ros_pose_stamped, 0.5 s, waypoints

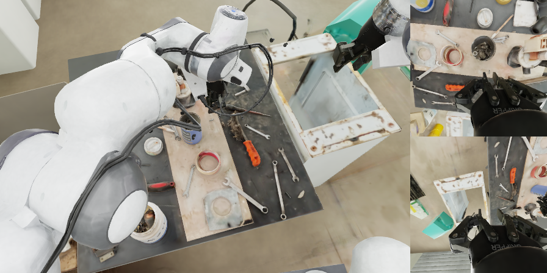R 541 -423 335, 17 -1 -99, 1 100 -1, 49. L 593 -67 132, -7 15 -99, 97 24 -4, 24. Camera 117 8 843, 46 -6 -89, -12 -99 0
right_pose: {position: {x: 0.5407, y: -0.4231, z: 0.3349}, orientation: {x: 0.002, y: 0.996, z: -0.004, w: 0.086}}
right_gripper: {position: 0.0486}
left_pose: {position: {x: 0.5929, y: -0.0670, z: 0.1322}, orientation: {x: -0.616, y: -0.783, z: -0.035, w: 0.074}}
left_gripper: {position: 0.0241}

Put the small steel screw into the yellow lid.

right_pose: {position: {x: 0.5402, y: -0.4225, z: 0.3353}, orientation: {x: 0.001, y: 0.996, z: -0.002, w: 0.085}}
left_pose: {position: {x: 0.6106, y: -0.0873, z: 0.0782}, orientation: {x: -0.606, y: -0.788, z: -0.059, w: 0.084}}
left_gripper: {position: 0.0239}
